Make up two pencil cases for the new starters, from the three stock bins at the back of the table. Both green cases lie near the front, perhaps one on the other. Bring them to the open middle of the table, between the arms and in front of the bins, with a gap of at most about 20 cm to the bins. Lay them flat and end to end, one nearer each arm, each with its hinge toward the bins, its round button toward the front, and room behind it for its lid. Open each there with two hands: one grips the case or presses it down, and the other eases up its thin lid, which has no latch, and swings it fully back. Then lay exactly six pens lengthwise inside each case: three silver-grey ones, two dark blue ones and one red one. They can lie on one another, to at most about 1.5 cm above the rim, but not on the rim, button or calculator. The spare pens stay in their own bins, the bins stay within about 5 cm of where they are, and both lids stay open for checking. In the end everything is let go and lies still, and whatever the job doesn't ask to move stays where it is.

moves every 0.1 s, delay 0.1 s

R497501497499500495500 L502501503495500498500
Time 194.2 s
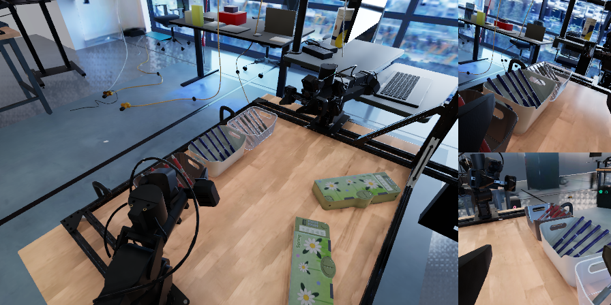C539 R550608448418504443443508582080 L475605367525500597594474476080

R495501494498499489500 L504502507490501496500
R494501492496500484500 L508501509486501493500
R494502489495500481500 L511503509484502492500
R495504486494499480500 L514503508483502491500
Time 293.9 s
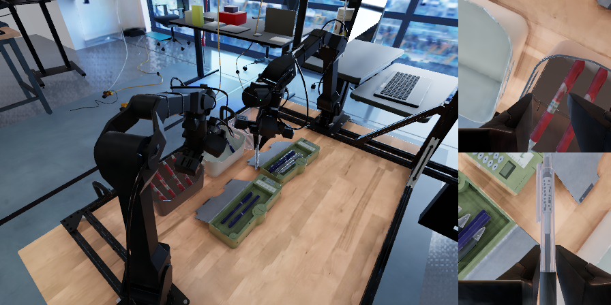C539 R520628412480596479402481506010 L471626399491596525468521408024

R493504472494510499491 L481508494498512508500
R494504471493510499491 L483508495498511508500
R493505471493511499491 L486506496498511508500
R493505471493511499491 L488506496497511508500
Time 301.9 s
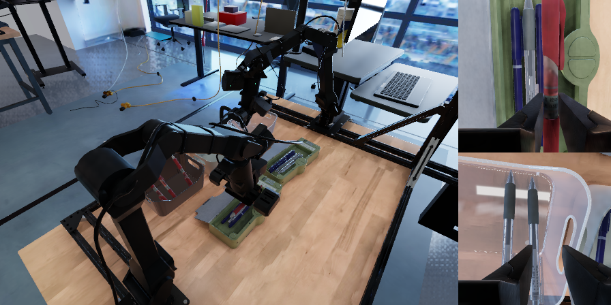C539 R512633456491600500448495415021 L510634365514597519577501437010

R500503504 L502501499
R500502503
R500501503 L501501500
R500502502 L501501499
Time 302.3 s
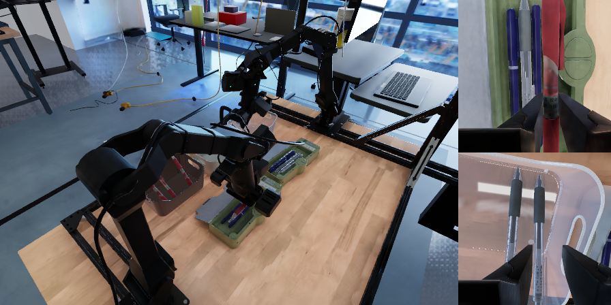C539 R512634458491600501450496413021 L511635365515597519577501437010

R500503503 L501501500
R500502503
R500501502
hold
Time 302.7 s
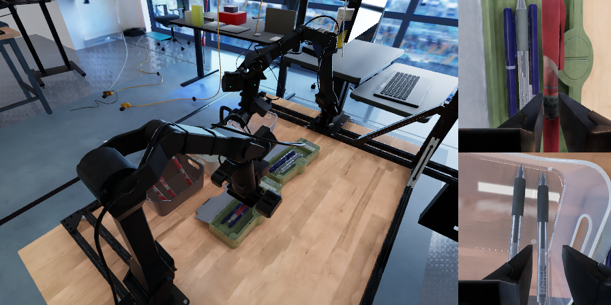C539 R512635459491600501450496413021 L511635365515597519577501436010

hold
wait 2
R495510502 L500510500
R491521504 L500520500500499500491
R490523504 L500519500500499500514
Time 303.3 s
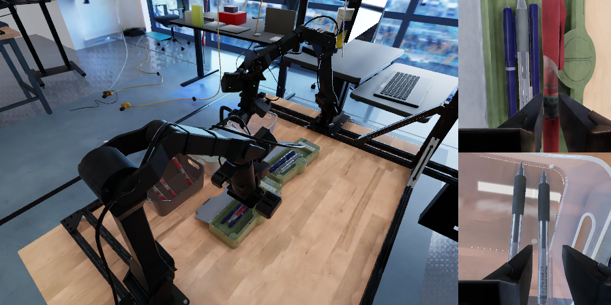C539 R511638459491600501450496413021 L511639365514597519578501437010

R491519504 L500514500500499500508
R494512502 L499507500500500500506
R496507501 L499502500
R499504500500500499479 L500491499
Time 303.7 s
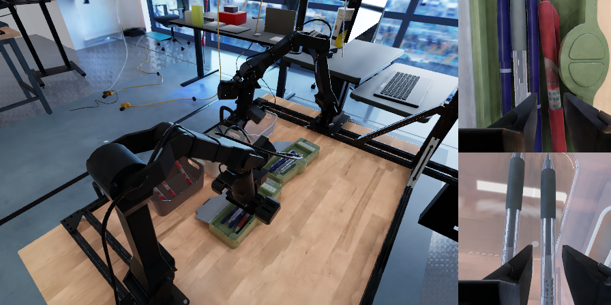C539 R508644461491600501450496413021 L511642365514597519578501438018

R499502500500501500479 L499484498
R499500500500500500491 L499477498
R500500500500500500491 L498476497
R500487501500500500491 L486474509501508502500
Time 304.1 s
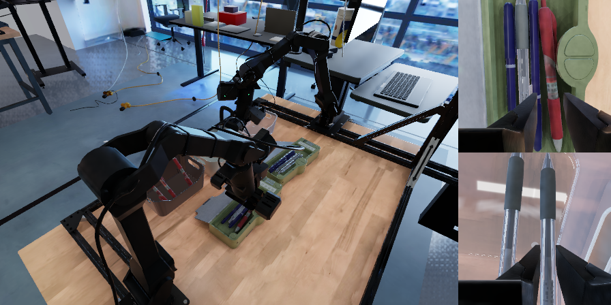C539 R508644461491600501450496413010 L511634364514597519578501437018

R501474503 L473473520502515505500
R500464502498504501491 L472478520502517506500
R501463500497508501491 L480483515501515505500
R500464498496509501491 L484486513501513504500
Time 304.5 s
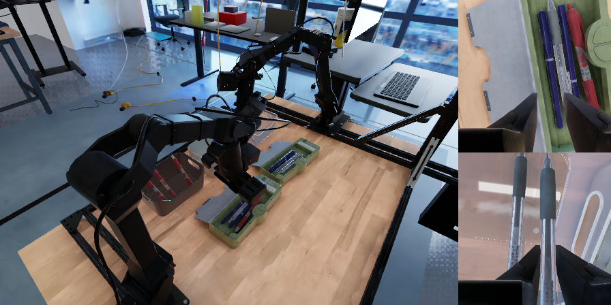C539 R508632461491600500446495416010 L501625372512598518564507423018

R501471486496510501491 L482488514501515504500
R501477474495512501491 L479490515501518505500
R501488480496508501491 L487494509500512503500
R500495481496508501491 L487497510500512504500
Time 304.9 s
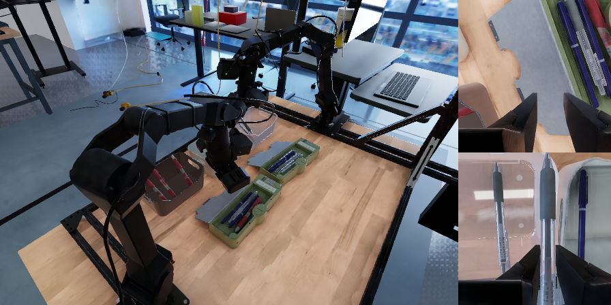C539 R508623455489599497435490424010 L495621377510598517548510413018

R500500477495510500491 L482497514501515505500
R500499470494513501491 L476499518501519506500
R500500470494514501491 L477502517500519506500
R500500470494514500491 L478505517500519505505
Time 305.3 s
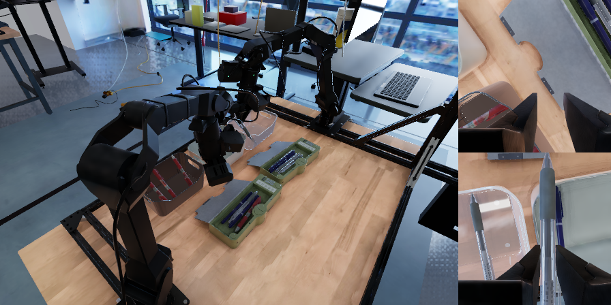C539 R508623446487599492425485436010 L488621382508599515527512405018

R500501470493514500491 L478507517500520505505
R501501470493513500491 L478508517500520506500
R501501470494513500491 L478508517500519505500
R500501470494513500491 L479508516500519505500
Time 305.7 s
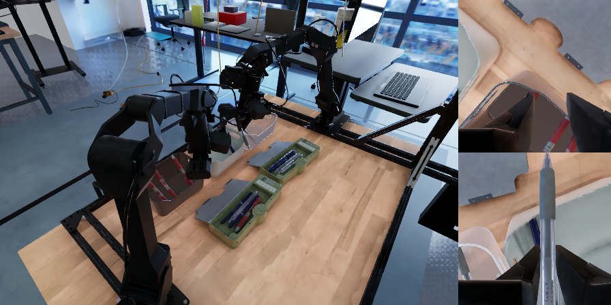C539 R509624434485598488414481452010 L479624389505599512500513401022

R500501470493513499491 L480508516500519505500
R500502470493513499491 L482508514499520505500
R500503471493514499491 L484508513499520505500
R500504471493513499491 L487507511499520505500
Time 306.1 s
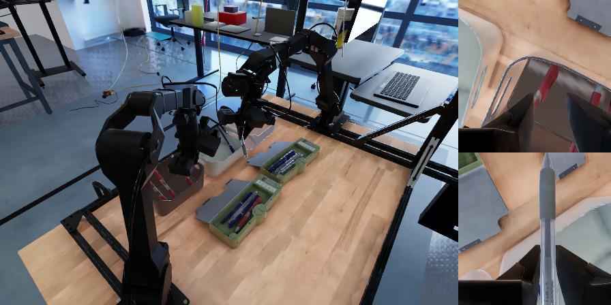C539 R509625421482597483406478473010 L470628396502599510468510406022

R500505471493513499491 L489506509499519505500
R500505471493513499491 L491506507499519505500
R501505470493513499491 L491506506499519505500
R500506471493513498491 L493505505498520504500
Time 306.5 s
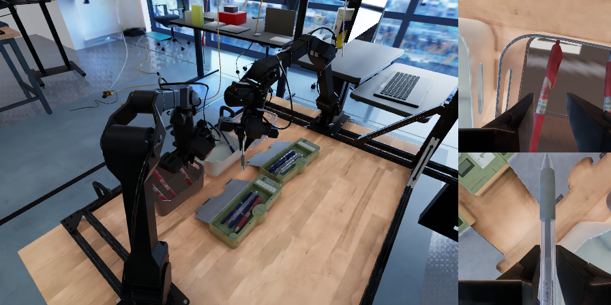C539 R509627410480596478403478490010 L467630398499600509447507415022

R500506471493513498491 L494504505498520504500
R500505471493513498491 L495504503498518504500
R500505471493513498491 L495504503498515503500
R500505471492512498491 L496503503499508502500
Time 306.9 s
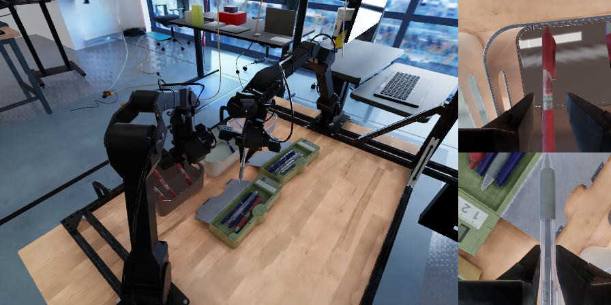C539 R509630399478594474403480510010 L465632400496600506426501432022

R500506471492512498491 L497502503
R501505472492512497491 L498503502
R501504475493513497491 L498502502
R500503478493512497491
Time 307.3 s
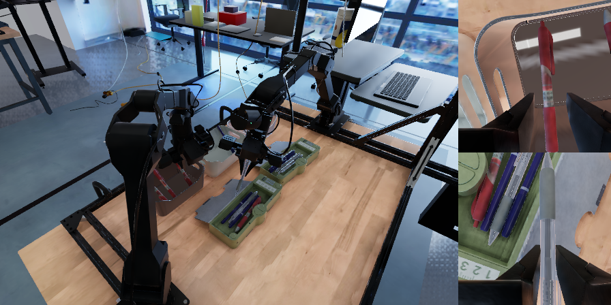C539 R510633387475592469406485531010 L464633401495600506424500435022

R500504480492512497491
R499503483492512497491
R500503485492512497491
R500502488492512497491
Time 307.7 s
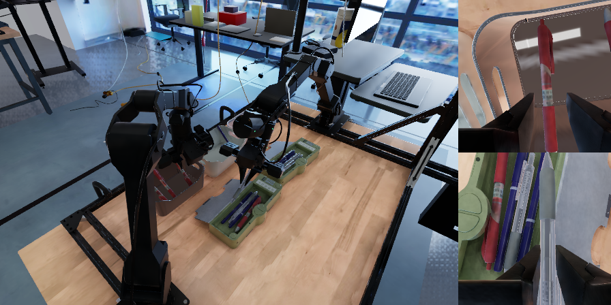C539 R510635380473590465412491546010 L463633401495600506424500435022

R501502489492512496491
R500501494496507497491
R500501495497505498491
R500501494496505499491
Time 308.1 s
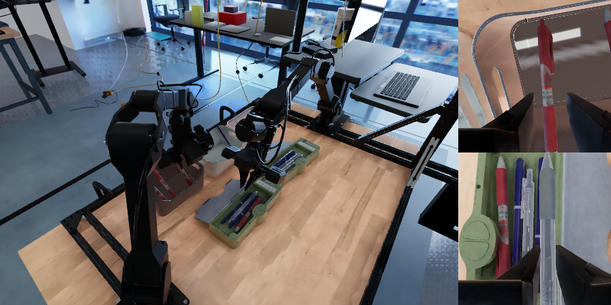C539 R510636377471588462419498559010 L463633401495600506424500435022

R500501495497504499491
R500501496
R500500496
R501501497
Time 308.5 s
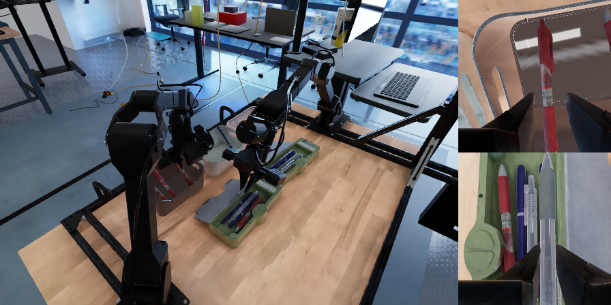C539 R510636375470587461422501562010 L463633401495600506424500435022

R500501497
R500501497
R500500496
R501501496
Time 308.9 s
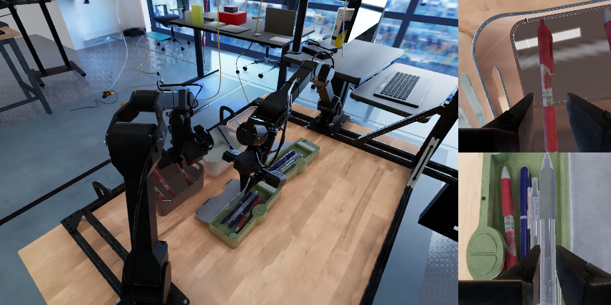C539 R510636374470587461421501562010 L463633401495600506424500435022

R500500498
hold
hold
hold
